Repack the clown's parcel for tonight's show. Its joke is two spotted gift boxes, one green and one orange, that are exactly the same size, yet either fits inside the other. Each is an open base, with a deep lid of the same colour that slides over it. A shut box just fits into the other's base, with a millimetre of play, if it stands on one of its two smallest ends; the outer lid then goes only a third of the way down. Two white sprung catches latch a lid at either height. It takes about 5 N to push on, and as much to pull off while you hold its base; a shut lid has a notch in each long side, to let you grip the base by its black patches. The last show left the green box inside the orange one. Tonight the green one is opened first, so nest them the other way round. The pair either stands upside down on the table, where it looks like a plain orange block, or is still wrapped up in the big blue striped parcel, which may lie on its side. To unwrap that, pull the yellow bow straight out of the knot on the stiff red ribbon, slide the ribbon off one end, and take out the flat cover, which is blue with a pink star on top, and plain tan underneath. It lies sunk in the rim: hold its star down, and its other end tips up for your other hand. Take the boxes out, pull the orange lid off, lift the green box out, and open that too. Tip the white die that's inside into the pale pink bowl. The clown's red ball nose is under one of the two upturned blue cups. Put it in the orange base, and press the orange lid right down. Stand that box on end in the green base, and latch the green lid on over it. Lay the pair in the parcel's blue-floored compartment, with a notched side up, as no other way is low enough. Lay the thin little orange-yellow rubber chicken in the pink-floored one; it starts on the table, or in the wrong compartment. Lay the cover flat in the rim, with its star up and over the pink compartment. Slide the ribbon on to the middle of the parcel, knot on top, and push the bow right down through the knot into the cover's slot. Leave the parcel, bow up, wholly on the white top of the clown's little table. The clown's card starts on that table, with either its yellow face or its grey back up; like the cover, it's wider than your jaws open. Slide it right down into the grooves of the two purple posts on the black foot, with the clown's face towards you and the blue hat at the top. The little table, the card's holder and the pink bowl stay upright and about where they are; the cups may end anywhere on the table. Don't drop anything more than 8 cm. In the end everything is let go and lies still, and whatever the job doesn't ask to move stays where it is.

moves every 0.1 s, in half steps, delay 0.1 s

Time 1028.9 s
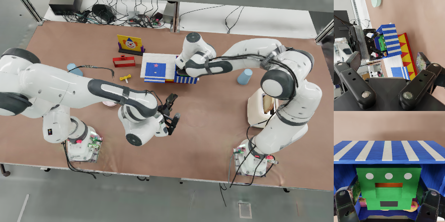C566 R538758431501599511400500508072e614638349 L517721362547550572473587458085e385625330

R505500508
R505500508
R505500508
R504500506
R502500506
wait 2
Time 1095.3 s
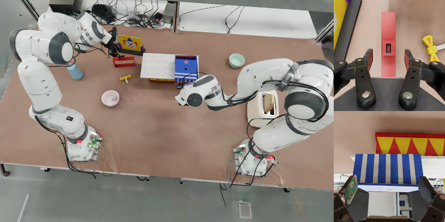C566 R538750410501571571400500501085e620628328 L425766476541591504510499401050e387638376

R500498530500500500476
R497498538500500500491
R495500542
R493506543
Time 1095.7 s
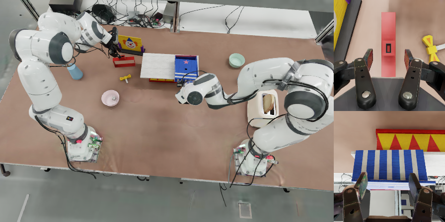C566 R539749413501570571400499502060e621628328 L425766476541591504510499401050e387638376

R491510543
R489516543496496498500
R485520543496496496500
R485524539494494496500
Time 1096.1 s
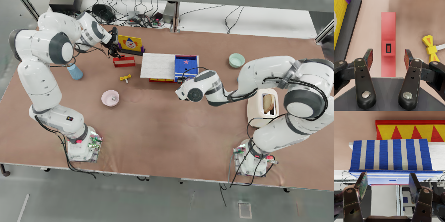C566 R539747418502569573400498504060e621629329 L425766476541591504510499401050e387638376

R484526531494494496500
R486526527494494496500
R488524525494494496500
R490520525494494496500
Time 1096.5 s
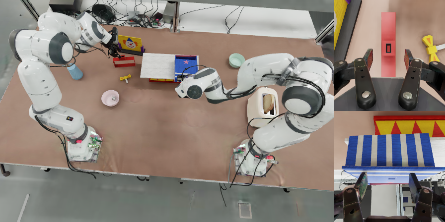C566 R539747421501569573400498504060e621629331 L425766476541591504510499401050e387638376

R490518525494494496500
R490518525494494496500
R488520525494494496500
R488524521494494496500
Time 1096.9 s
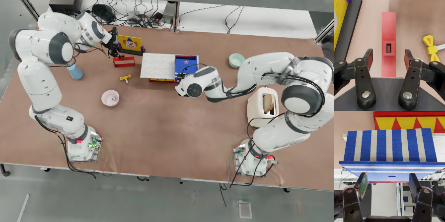C566 R539746423502568573400498504060e621629332 L424766476541591504510500401050e387638376

R487526517492492497500
R489526513492492497500
R489526511494492496500
R489526509494494496500
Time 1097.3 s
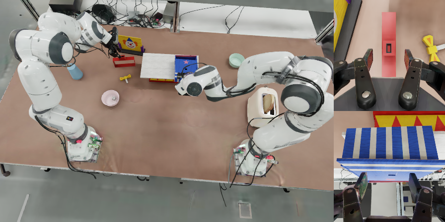C566 R539745424502568573400498504060e621630333 L424766476541591504510500401050e387638376

R487526509494494496500
R489526509492494497500
R489526509492494497500
R489526509494494496500
R489526509494494496500
R489526509492494497500
R489526509494494496500
R489526509494494496500
R489526509494494496500
R489526509494494496500
R489526509494494496500
R489524509494494498500
R491518509494496498500
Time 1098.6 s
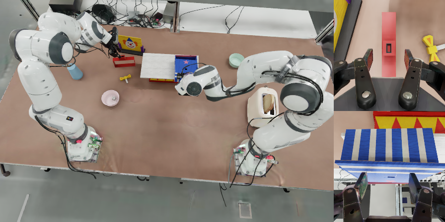C566 R539747425502569572400500503060e620630334 L424766476541591504510500401050e387638376

R492510505
R494506500
R498506496
R500506496
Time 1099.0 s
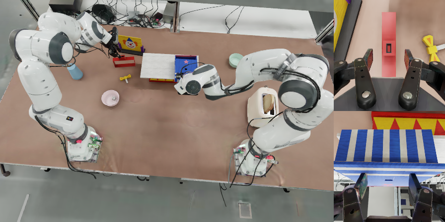C566 R538748426501570571400500502060e620631337 L424766476541591504510500401050e387638376

R500506494
R500506494
R500506494
R499486492
R499468488
R497468460
R499468436
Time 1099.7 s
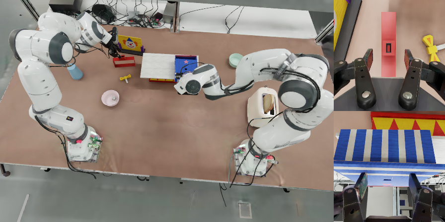C566 R537748426501571571400501500060e620631336 L424766476541591504510500401050e387638376

R502472416
R509478409
R520480416
R527492438506506500500
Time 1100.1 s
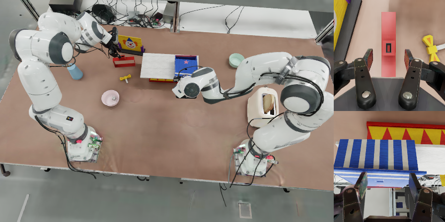C566 R533747417499572569400500498060e620630333 L424766476541591504510500401050e387638376

R529500460506508500500
R530508474506508502500
R525504482506508502500
R521504486506506502500
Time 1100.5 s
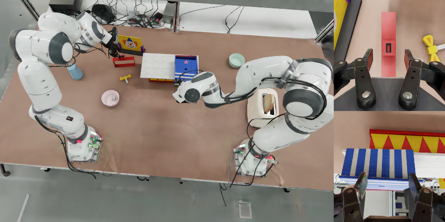C566 R534749412499572569400501498060e620629330 L424766476541591504510500401050e387638376

R517504491506506502500
R515508491506506502500
R514512493504506502500
R512518493504506502500
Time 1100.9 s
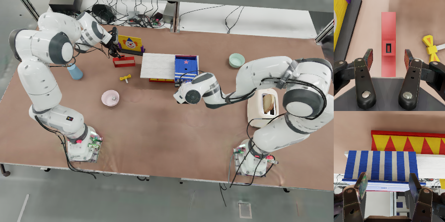C566 R535750412500572570400501499060e620629330 L424766476541591504510500401050e387638376

R510514493504506502500
R508510493504506502500
R505504492504504502500
R506498494504504502500
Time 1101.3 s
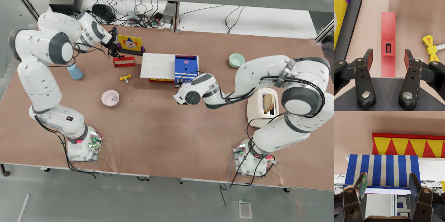C566 R536752412500572569400501499060e619630332 L424766476541591504510500401050e387638376

R504496494504504504500
R504496494504504504500
R504496494504504504500
R506496494504504504500
R506496494504504504500
R506496494504504504500
R506496494504504502500
R506496494504504502500
R506496494
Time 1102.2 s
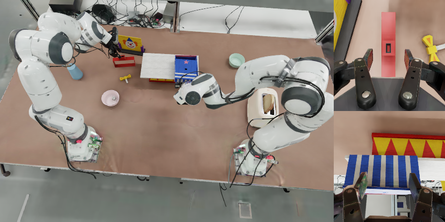C566 R536752411500572570400501499060e619630332 L424766476541591504510500401050e387638376

R506496494
R508496493
R508496495
R508496495
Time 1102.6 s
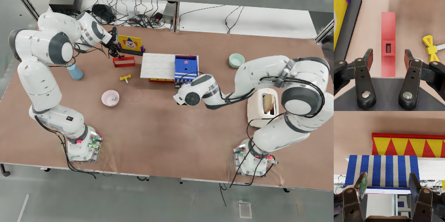C566 R536752411500571570400500500060e619630332 L424766476541591504510500401050e387638376

R508496499
R508496499
R508496499
R508496499
R508496499
R506496500
R506496500
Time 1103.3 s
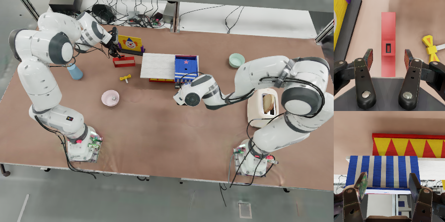C566 R536752411501571570400500501060e619630331 L424766476541591504510500401050e387638376

R504494500
R504494500
R502494500
R502494500
R502494500
R502494500
R502494500
R502494500
R502494500
R504494500
R504494500
R504494500
R502496500
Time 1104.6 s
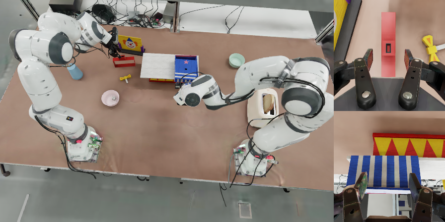C566 R536752411501571571400500501060e619630331 L424766476541591504510500401050e387638376

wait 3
R502498506
R503498512
R503496516
R502496520
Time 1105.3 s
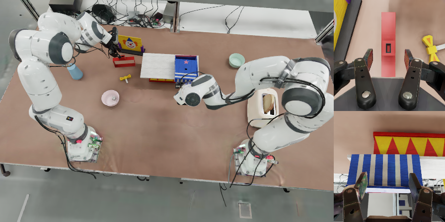C566 R537752412501570571400501501060e619629331 L424766476541591504510500401050e387638376

R502496520
R500498522
R500498522
R498498522
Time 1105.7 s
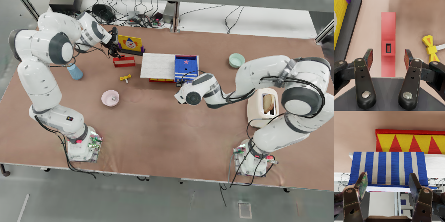C566 R538752414502570572400501502060e619629331 L424766476541591504510500401050e387638376

R496498522
R496498524
R496498526
R496498528
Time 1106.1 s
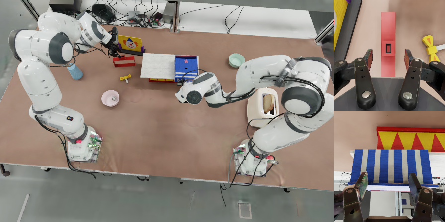C566 R540751416503569572400501502060e620629332 L424766476541591504510500401050e387638376

R494500525
R493502517496496502500
R491504513494496502500
R491504511494496502500
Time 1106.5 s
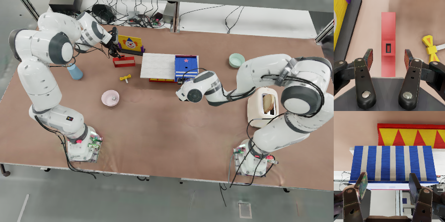C566 R540751418502569572400501503060e620630332 L424766476541591504510500401050e387638376

R491504509494496502500
R491504509
R491504509
R491504509
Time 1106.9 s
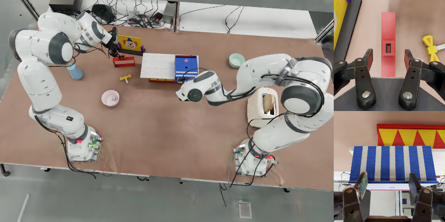C566 R540751418502569572400500502060e620630332 L424766476541591504510500401050e387638376

R491504509
R493502509
R492502507
R494504504
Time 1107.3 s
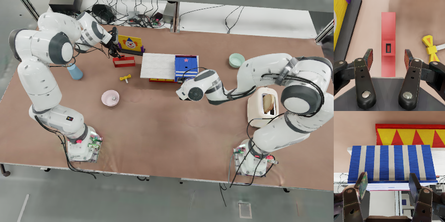C566 R540751419501570571400499502060e620630332 L424766476541591504510500401050e387638376

R494506500
R494506498
R494506498
R494506498
R494506498
R494506498
R494506498
R494506498
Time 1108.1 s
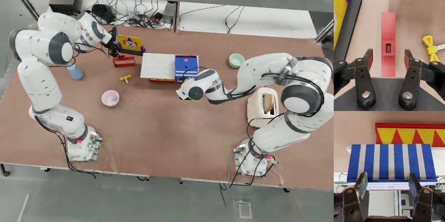C566 R540750419500570571400499501060e620630332 L424766476541591504510500401050e387638376

R496506500
R496508500
R498508500
R498506500
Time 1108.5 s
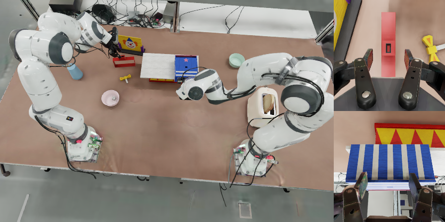C566 R539750419500570571400500500060e620630333 L424766476541591504510500401050e387638376

R498506500
R498504500
R500504500
R500504506
R501502512
R499502516
R499502518
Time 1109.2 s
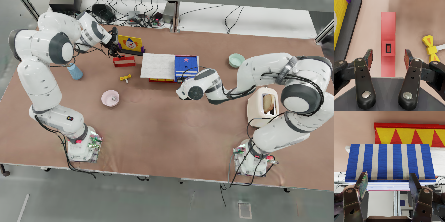C566 R539750419500570571400500500060e620630333 L424766476541591504510500401050e387638376

R499502518
R499502518
R499502516
R499502514
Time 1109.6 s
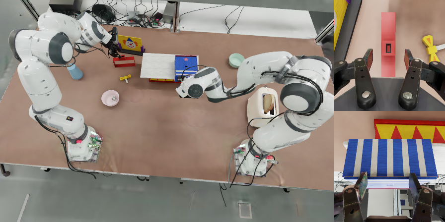C566 R539749422500570571400500500060e620630334 L424766476541591504510500401050e387638376

R501502512
R501500512
R501500512
R501500514
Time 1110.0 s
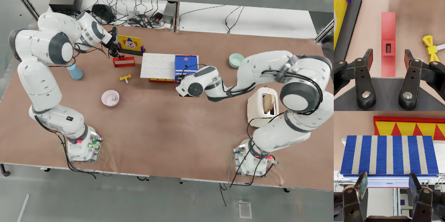C566 R539749423500570571400500500060e621630334 L424766476541591504510500401050e387638376

R501500514
R501502514
R501504510
R500506506
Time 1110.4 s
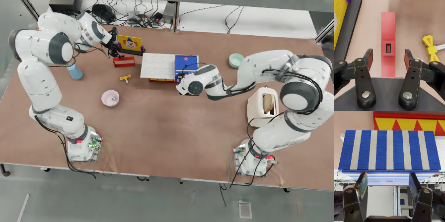C566 R539748425500570571400500500060e621630335 L424766476541591504510500401050e387638376

R500508502
R500508500
R500506500
R500504500
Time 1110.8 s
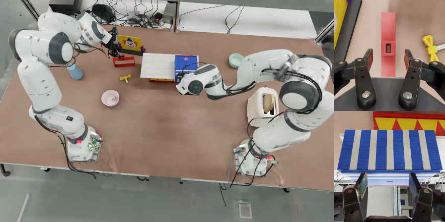C566 R539748426500570571400500500060e621630335 L424766476541591504510500401050e387638376

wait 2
R501500488
R500498478
R499502466
R501506456
R503516456
R505524460
R510526467
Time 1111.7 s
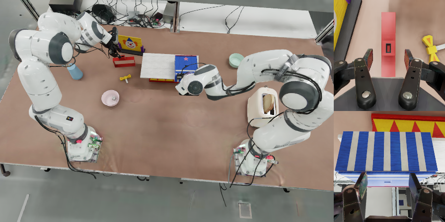C566 R538748425499570571400500499060e620630335 L424766476541591504510500401050e387638376

R510528473
R510526479
R511524483
R511524485
R511522489
R512520493
R510518495
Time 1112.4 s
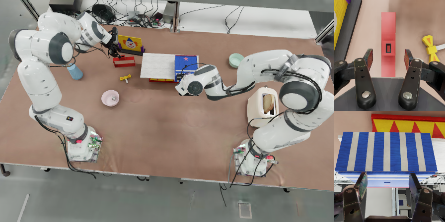C566 R538748425499570571400500499060e620630335 L425766476541591504510500401050e387638376

R510518497
R510516501
R510514505
R509512507
R508512505
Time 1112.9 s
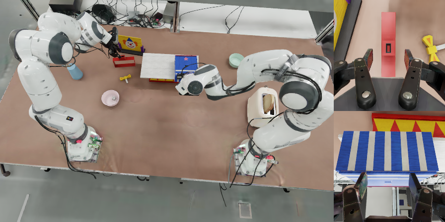C566 R538748425500570571400500500060e620630335 L424766476541591504510500401050e387638376

R506512504
R504512500
R504512500
R504512500
R504512500
R504512500
R504512498
R503504492
R503496484
R502496474
R503498464
R503498462
R503502456
R502506452
R504510450
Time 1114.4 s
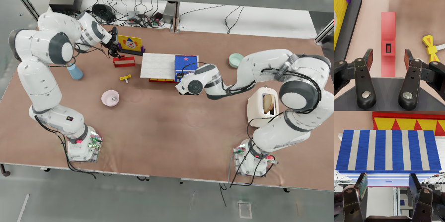C566 R539748426500570571400500500060e620630336 L424766476541591504510500401050e387638376

R506516451
R506520453
R507526455
R507526457
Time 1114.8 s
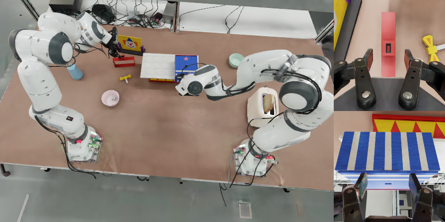C566 R538748425500570571400500499060e620630335 L424766476541591504510500401050e387638376

R507526459
R507526461
R507524461
R507524463
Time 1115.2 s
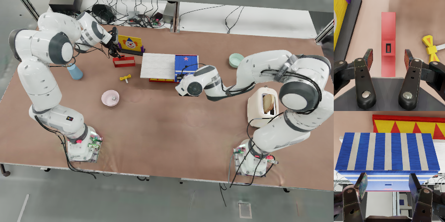C566 R538749424500570571400500500060e620630335 L424766476541591504510500401050e387638376

R507524463
R507524463
R507524463
R507524463
R507524463
R507524463
R507524463
R507524463
R507524463
R507524463
R507524463
R507524463
R507524463
R507524463
R507524463
R507524463
R507524463
R507524463
R507524463
R507524463
R507524463
R507524463
R507524463
R507524463
R506520467
R506518471
R504514476
R502510480
R501506484
R499502488
R499500490
R497496492
R497494492
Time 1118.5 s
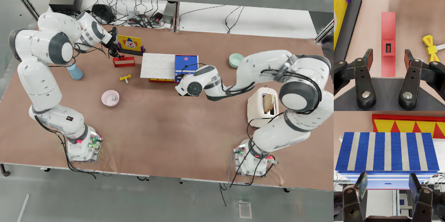C566 R538748424500570571400500500060e620630335 L424766476541591504510500401050e387638376

R499494490
R499488490
R499480492
R499468492
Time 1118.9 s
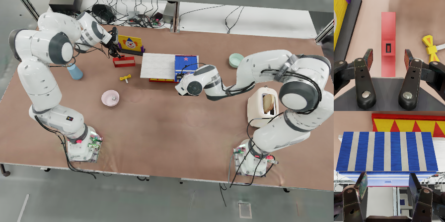C566 R538748425500570571400500500060e620630335 L424766476541591504510500401050e387638376

R499458492
R502458494
R506458496
R508462495
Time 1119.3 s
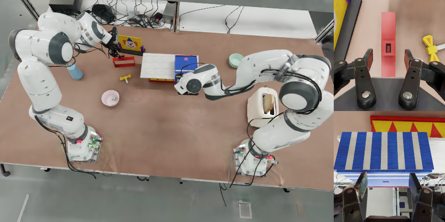C566 R537747424500572569400499500060e620630335 L424766476541591504510500401050e387638376

R510466493
R510468493
R510468493
R510468493
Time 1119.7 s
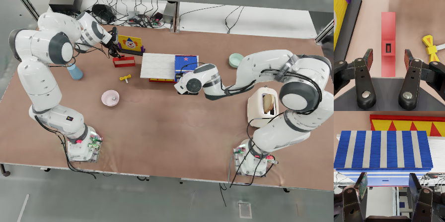C566 R537747424500572569400499500060e620630335 L424766476541591504510500401050e387638376

R510468493
R510468493
R510470493
R510476493
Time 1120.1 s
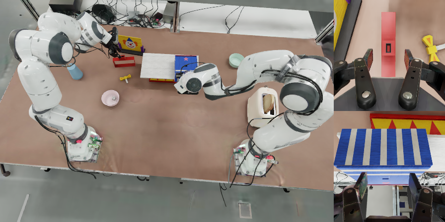C566 R537745425500572569400499501060e621630334 L424766476541591504510500401050e387638376

R511488491
R509498491
R508504493
R504506496
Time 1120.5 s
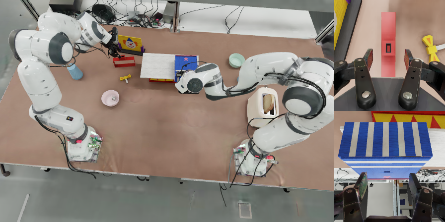C566 R537742424500571571400499501060e621629330 L424766476541591504510500401050e387638376

R502506498
R502506498
R502506498
R502506498
R502506498
R502506498
R502506498
R500504498
hold
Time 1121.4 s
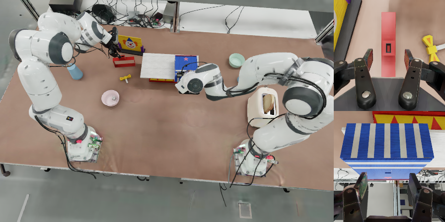C566 R538742424500571571400500501060e621629330 L424766476541591504510500401050e387638376

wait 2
R501506484
R503508466
R505516458
R507520459
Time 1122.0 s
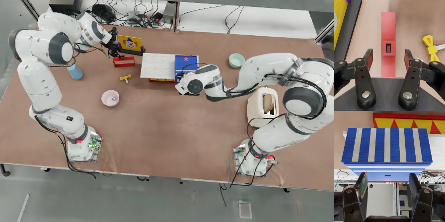C566 R538744421500572570400500500060e621629330 L424766476541591504510500401050e387638376

R508512471
R505514486
R502514496504502504500
R498516500506502504500
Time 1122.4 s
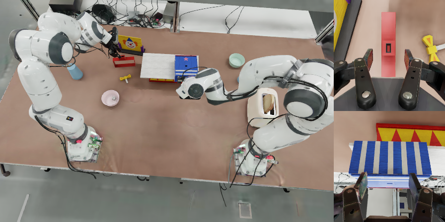C566 R539747417501572569400501500060e621628329 L424766476541591504510500401050e387638376

R494512502506502504500
R492516507506502502500
R491518509
R489524511
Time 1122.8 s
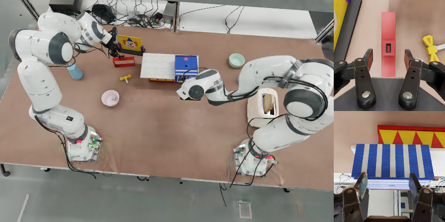C566 R540748417501572569400501500060e621628329 L424766476541591504510500401050e387638376

R487530509
R487528509
R485522509
R485516509
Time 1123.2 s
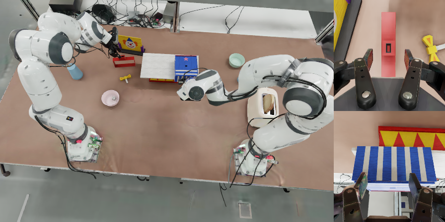C566 R541750417501572569400501501060e621629330 L424766476541591504510500401050e387638376

R483510511
R483510511504500504500
R483510511504500504500
R483510511504500504500
R483510511
R483510511
R485510509
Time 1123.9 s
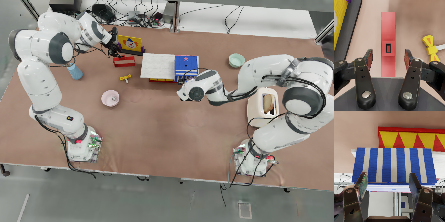C566 R541751417501572570400501500060e621629331 L424766476541591504510500401050e387638376

R487508509
R488504507
R492500505
R494496504
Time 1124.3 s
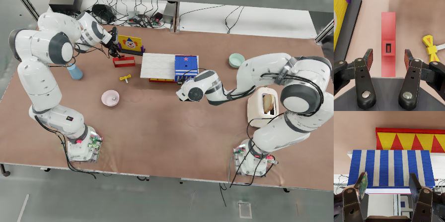C566 R539752417500571570400500500060e620630333 L424766476541591504510500401050e387638376

R496496502
R498496502
hold
hold
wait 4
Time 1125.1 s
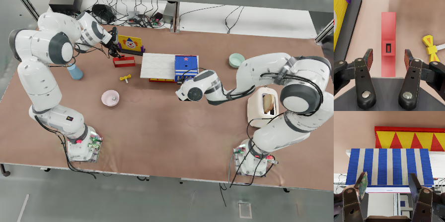C566 R539752418500571571400500501060e620630333 L424766476541591504510500401050e387638376

R500500506
R501500512
R499500518
R500500520
R498502520
R498502520
